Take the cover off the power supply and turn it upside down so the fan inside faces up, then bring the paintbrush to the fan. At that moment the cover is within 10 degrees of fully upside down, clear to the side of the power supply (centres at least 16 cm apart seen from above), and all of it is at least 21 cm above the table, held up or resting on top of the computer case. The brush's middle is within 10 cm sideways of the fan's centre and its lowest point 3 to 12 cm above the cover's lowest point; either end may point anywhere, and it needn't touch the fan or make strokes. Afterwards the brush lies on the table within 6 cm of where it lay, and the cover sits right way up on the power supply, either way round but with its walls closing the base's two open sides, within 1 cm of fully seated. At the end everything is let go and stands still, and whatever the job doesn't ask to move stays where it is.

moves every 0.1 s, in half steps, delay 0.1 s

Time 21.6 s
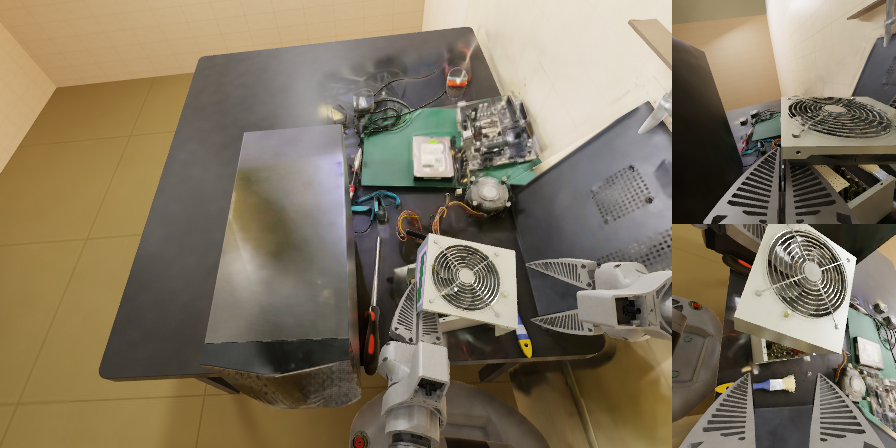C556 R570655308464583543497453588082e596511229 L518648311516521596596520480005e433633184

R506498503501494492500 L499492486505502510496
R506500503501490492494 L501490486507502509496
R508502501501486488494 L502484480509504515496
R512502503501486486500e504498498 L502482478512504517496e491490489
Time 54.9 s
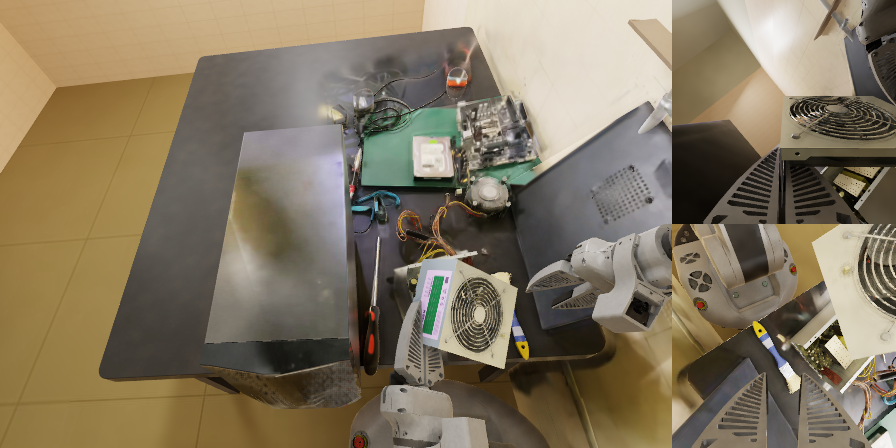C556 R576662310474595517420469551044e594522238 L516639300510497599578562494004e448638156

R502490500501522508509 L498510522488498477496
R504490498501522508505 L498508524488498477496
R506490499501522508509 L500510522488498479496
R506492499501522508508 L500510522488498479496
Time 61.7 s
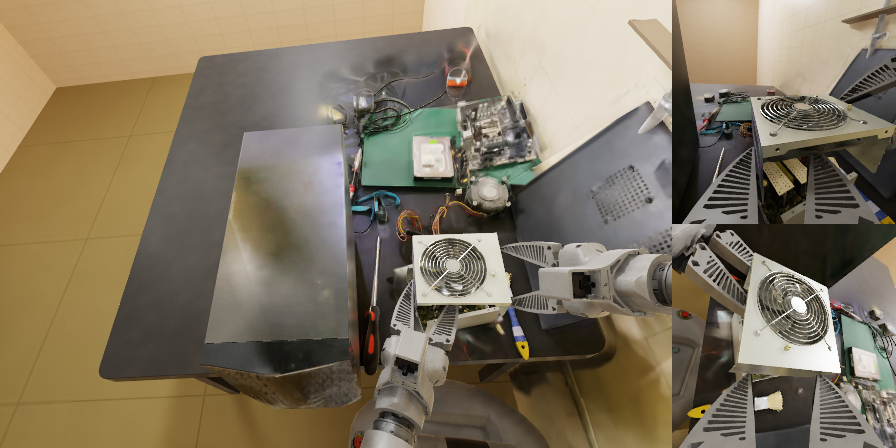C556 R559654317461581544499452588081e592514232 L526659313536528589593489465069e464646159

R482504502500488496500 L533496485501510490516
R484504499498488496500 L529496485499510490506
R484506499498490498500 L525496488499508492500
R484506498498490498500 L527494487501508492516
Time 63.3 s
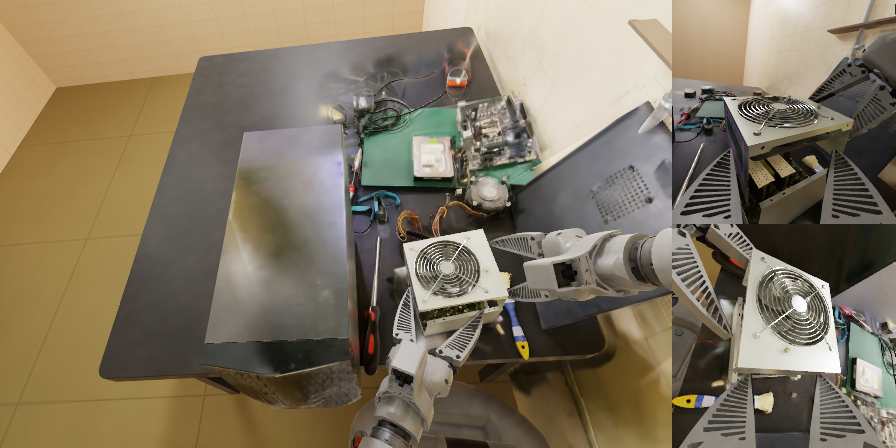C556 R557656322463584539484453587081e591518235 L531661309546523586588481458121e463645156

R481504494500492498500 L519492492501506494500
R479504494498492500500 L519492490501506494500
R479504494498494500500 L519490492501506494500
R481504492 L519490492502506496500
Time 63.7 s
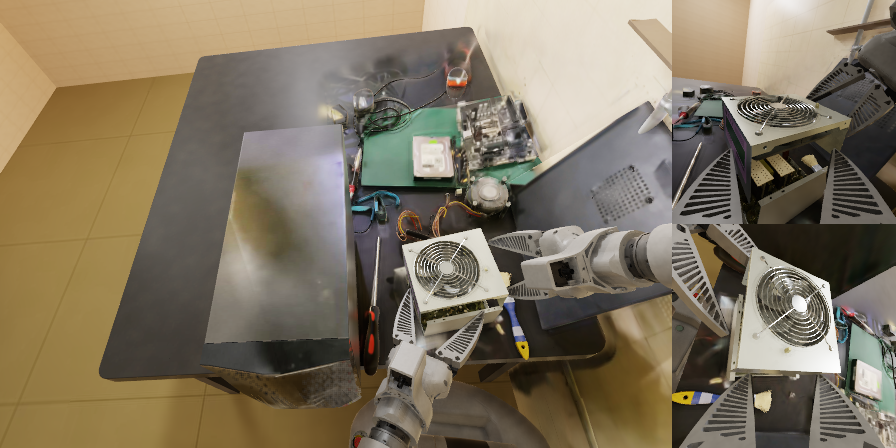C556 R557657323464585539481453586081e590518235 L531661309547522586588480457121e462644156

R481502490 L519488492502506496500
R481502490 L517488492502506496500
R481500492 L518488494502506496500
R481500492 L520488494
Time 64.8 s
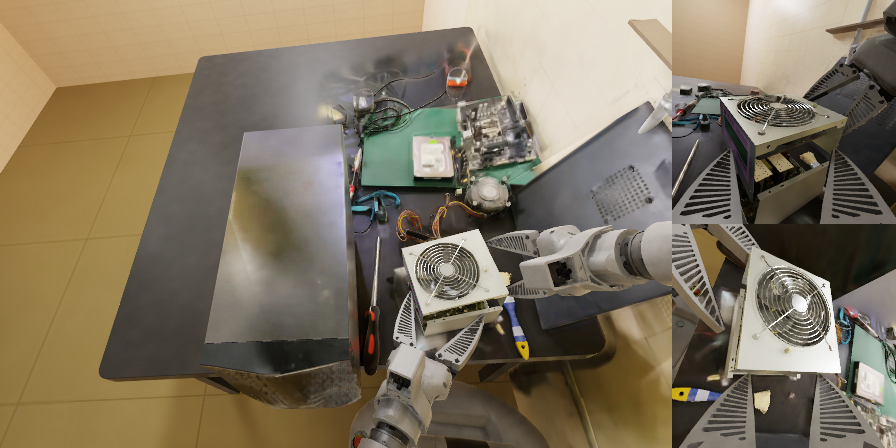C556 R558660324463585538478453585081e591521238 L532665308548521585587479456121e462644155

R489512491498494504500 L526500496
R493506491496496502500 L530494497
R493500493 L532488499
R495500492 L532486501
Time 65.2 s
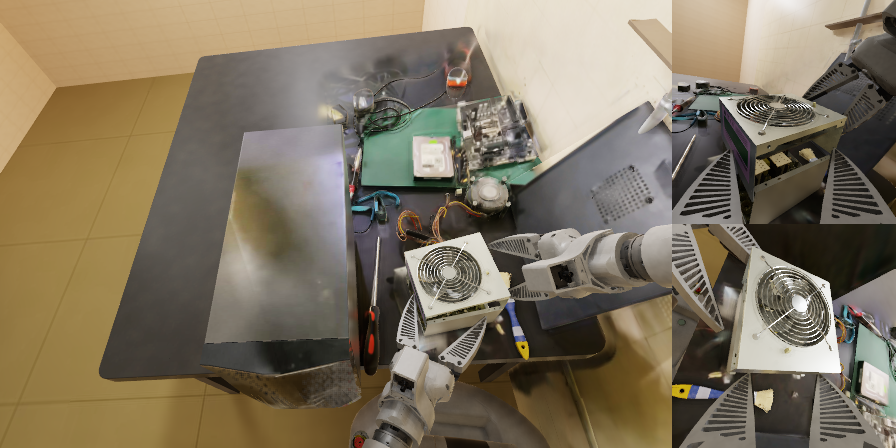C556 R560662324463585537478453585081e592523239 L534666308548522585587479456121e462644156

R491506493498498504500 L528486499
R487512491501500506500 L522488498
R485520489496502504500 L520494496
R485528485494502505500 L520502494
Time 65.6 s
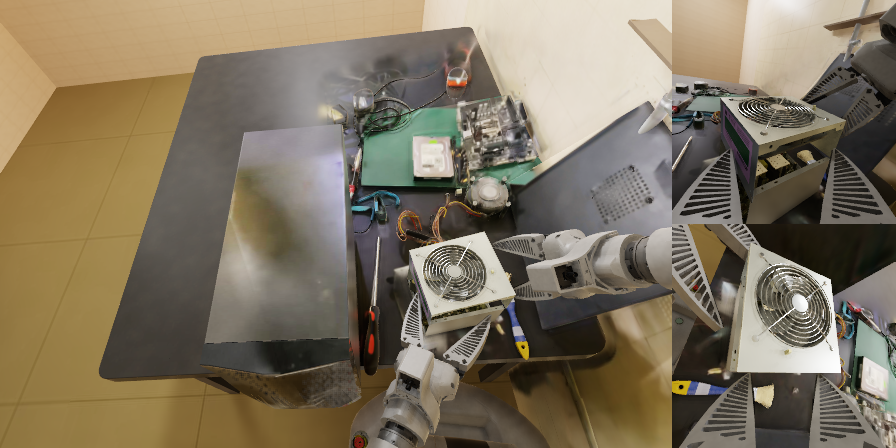C556 R561664324463585538480453586081e593524240 L535666309548522585587479456121e463645156

R483530486492500503500 L519508492
R481532486490498501500 L519514490
R481532486488498501500 L517516488
R479522486492496501500 L517508490
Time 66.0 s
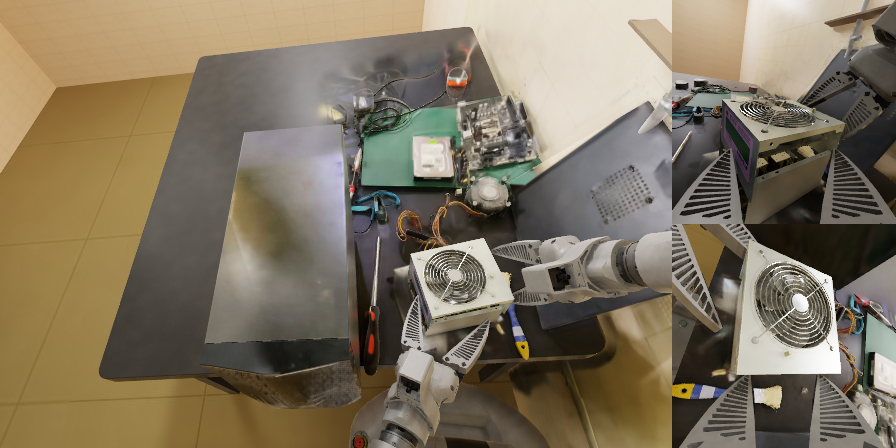C556 R562670323464587534482457589082e594527242 L535671308548521585587479456121e463645156

R481520488494496501500 L517508492
R481522488494496503500 L517512492
R479520488494496503500 L517508492
R481516490 L518502494
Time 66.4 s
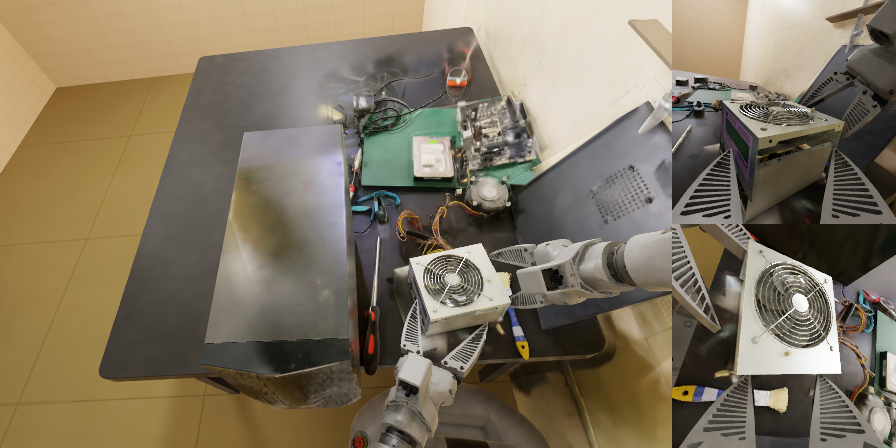C556 R562673323465588532482460590082e594530244 L535674307548521585587478456121e463645156

R481512492 L518500496
R480508496e488510505 L518496502
R480504504e488510505 L517492508
R478502504500496504500 L515490511
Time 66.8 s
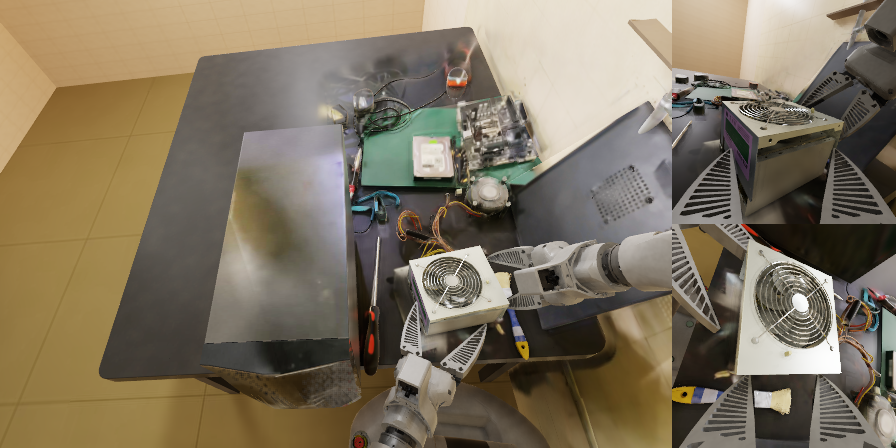C556 R562675324465588532482460590082e594532245 L535676308548521585587479456121e463645156

R476500502502496504500 L515492509
R478504498504496504500 L514496505
R477508494507496505500 L516500501
R479510490507496505500 L516500499
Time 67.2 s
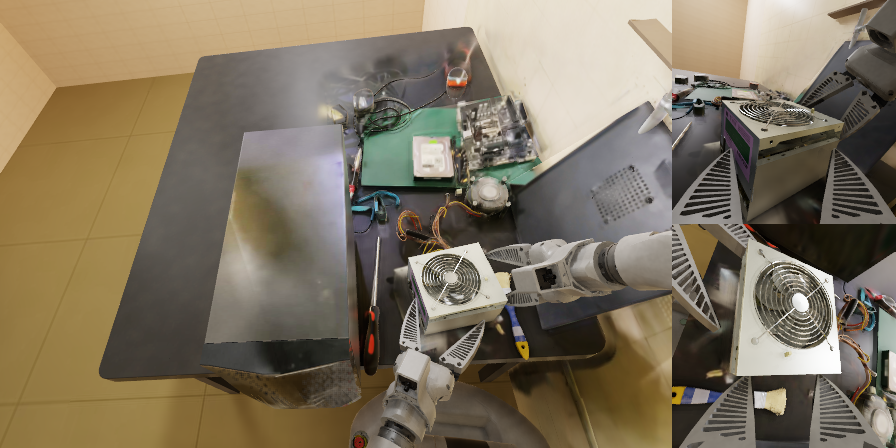C556 R562676326465587534482458589082e593533245 L535677310548521585587479456121e463646158

R479508490505496506500 L518500496
R479504490502496504500 L518496496
R479504490 L518496496
R479506492 L518498496
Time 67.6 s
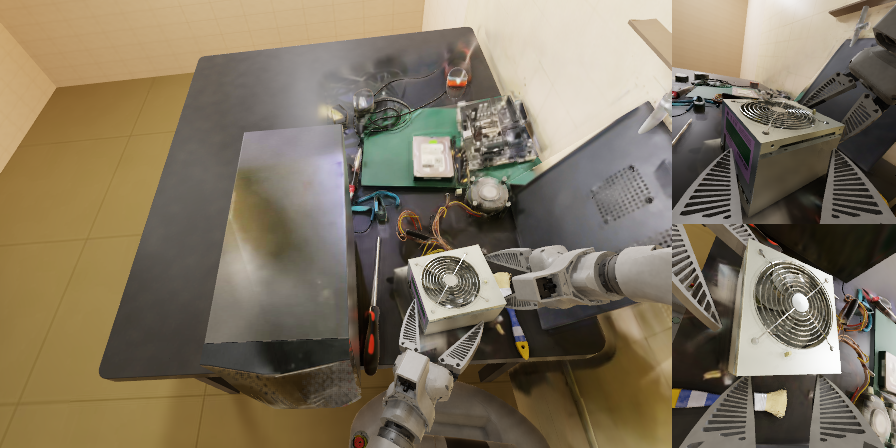C556 R561678325464585538482454587082e592534246 L535678310548521585587479456121e463646158

R479506492 L518498496
R481506492500496504500 L518496496
R481504494 L518494496
R481504492 L518494496
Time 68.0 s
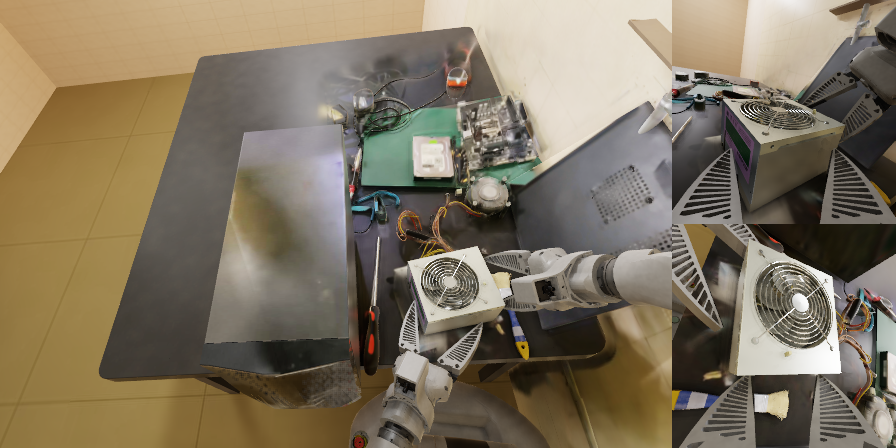C556 R561679325464585538482454587082e592535246 L535680310548521585587479456121e463646158

R479504492500496504500 L518494498
R479502492 L518494498
R481502492 L518492496
R481502492 L520494496
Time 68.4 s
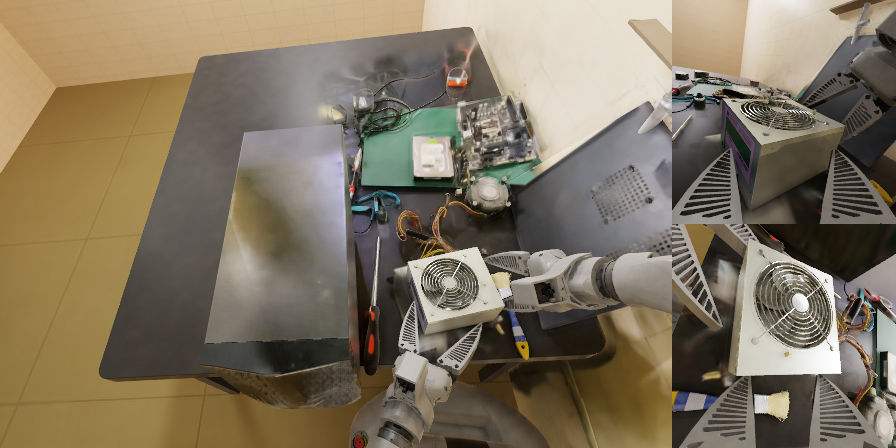C556 R561680325463585539482453586082e592536247 L535681310548521585587479456121e463646158

R481502492 L520494496
R481502492 L518494496
R479504492 L518494496
R479504492 L518494498
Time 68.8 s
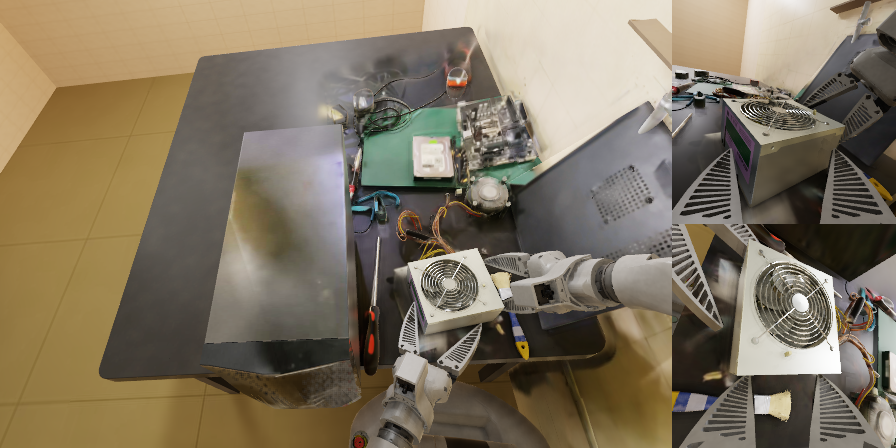C556 R561681325463585539482453586082e592536247 L535681310548521585587478456121e463646158

R481504492e508502501 L520496498
R481504492e508502501 L520498496
R481504492 L520496496
R481502490 L520496494
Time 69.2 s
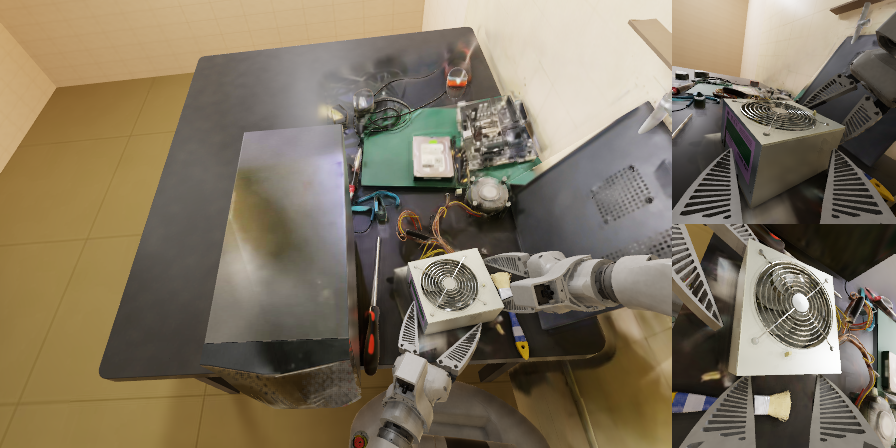C556 R561681325463584539482453586082e594537247 L535682310548521585587479456121e463646159

R481502490 L518496494
R481502490 L518496494
R481502490 L520496494
R479502490 L520496494
R479502490 L518496494
R481502490 L518496494
R491502493 L507496493
R504504496 L495494490
R503502494 L493494491
R512496497 L487492493
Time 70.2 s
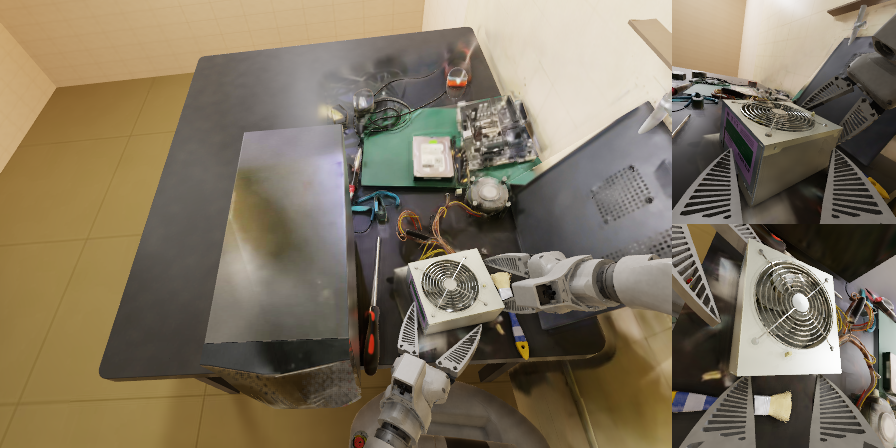C556 R561682325462584538482453586082e595537248 L535681309550520584586478455121e463645158

R522490504 L479490494
R519492506 L484494496
R514462505 L482470482
R516430502 L475440470
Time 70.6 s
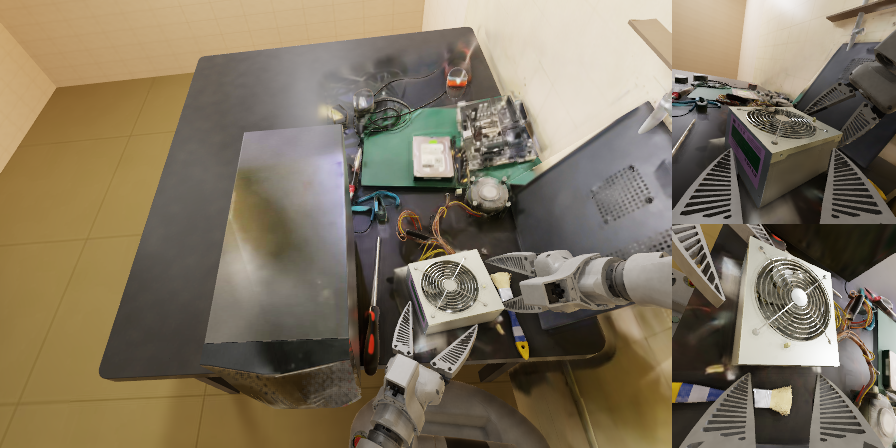C556 R564679325461584537482454587082e597535246 L531676308550519584586478454120e460643155

R517416506 L470428459
R513418507 L467428453
R509448507 L481462470
R505478506 L497496486
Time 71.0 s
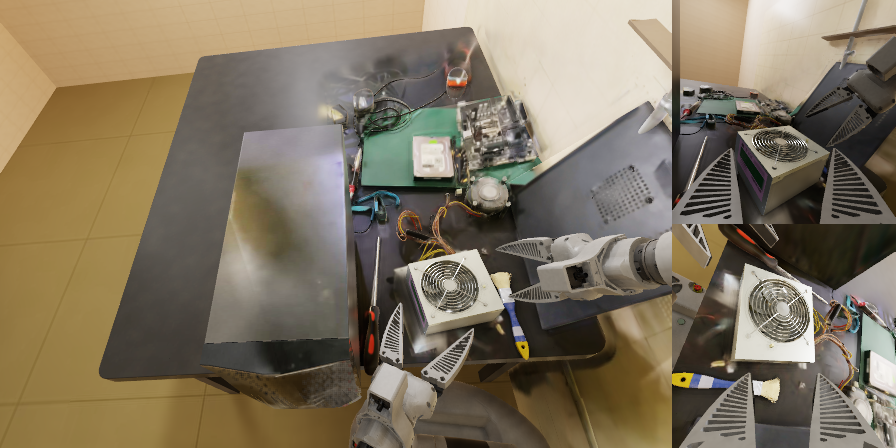C556 R566667325461584537481453586082e597527242 L526662301550519585586478454120e457639148

R504496502 L500508496
R502496502 L500504498
R502496502 L500504498
R502496502 L500504498
R502496502 L498506498
R502496502 L498506498
L500506498
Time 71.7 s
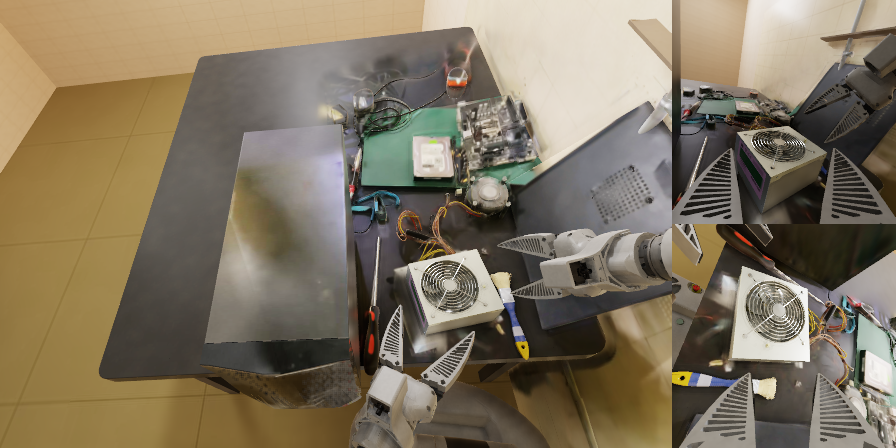C556 R566665326461584537481453586082e597526242 L526662300550519584586478454120e457638147

L500506498
L498506498
L498506498
L498504498
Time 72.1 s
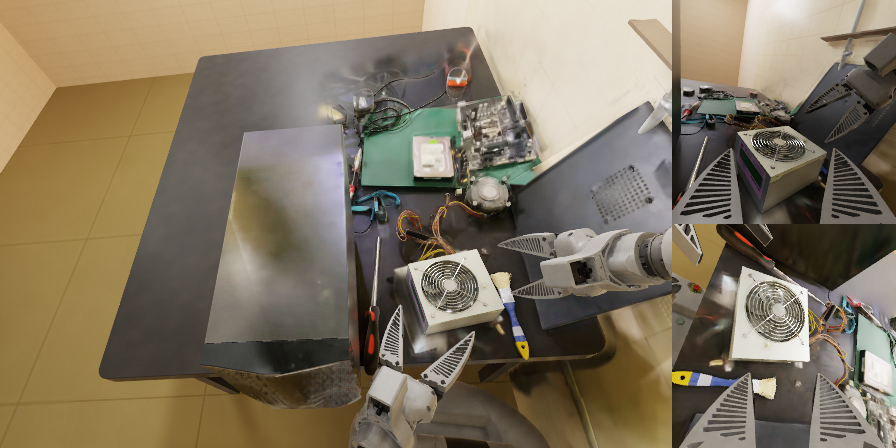C556 R566665326461584537481453586082e597526242 L526662300550519584586478454120e457638147

L498504500
L500506500
L500504500
L498504498
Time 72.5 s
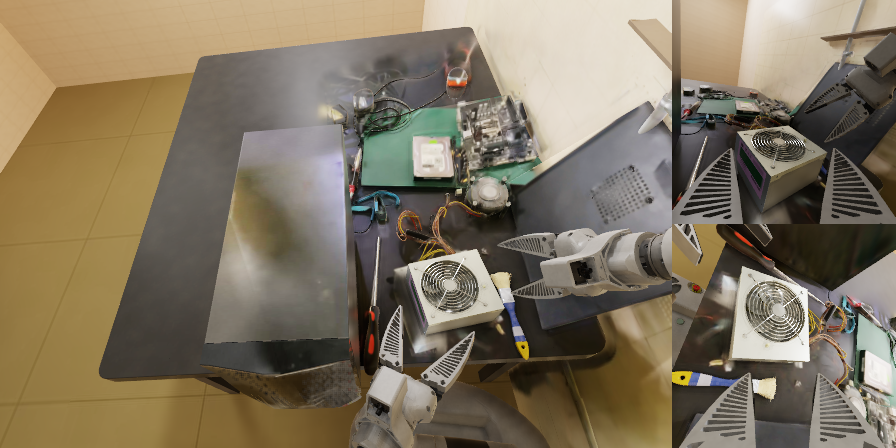C556 R566665326461584537481453586082e597526242 L525662300550519584586478454120e457638147

L498506498
L500504500
L500504500
L498504500
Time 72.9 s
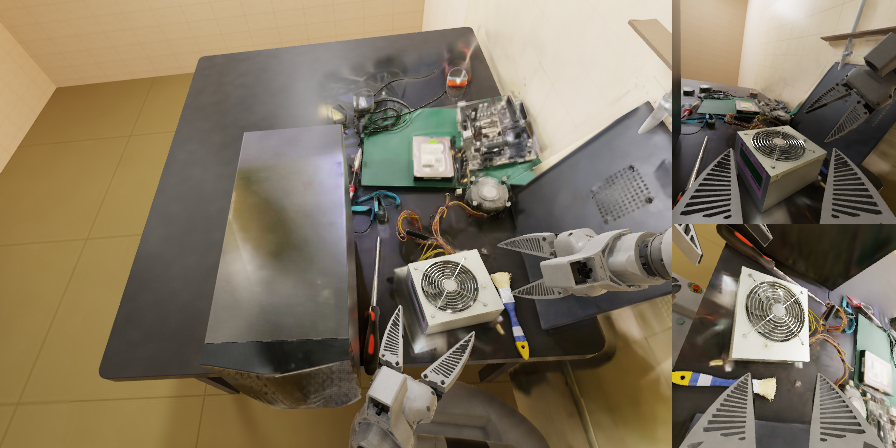C556 R566665326461584537481453586082e597526242 L525662300550519584586478454120e457638147

L498504500
L500504500
L500504498
L498504498
L498504500
L500504500
L500504500
L498504500
L498504500
L500504498
L500504500
L498504500
L498504500
L500504500
done
